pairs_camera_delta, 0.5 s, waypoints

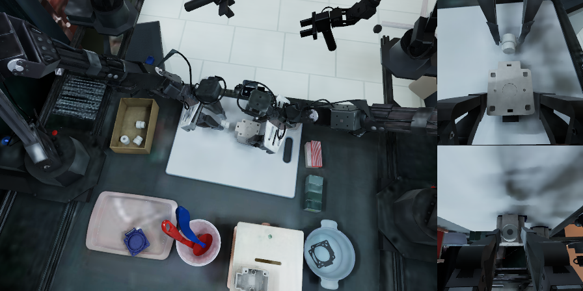R 8 -64 782, 73 44 52, 30 -89 34, 21. L 93 -39 775, -58 9 81, 31 -89 33, 53. Camera 769, 0 -35 -94

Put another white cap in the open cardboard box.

R: position x=-150 y=-10 z=-45 rotation rx=+1.8 ry=-15.1 rz=-0.6 grip=-17 | L: position x=+0 y=-4 z=-11 rotation rx=+0.9 ry=-1.0 rz=-0.3 grip=-12
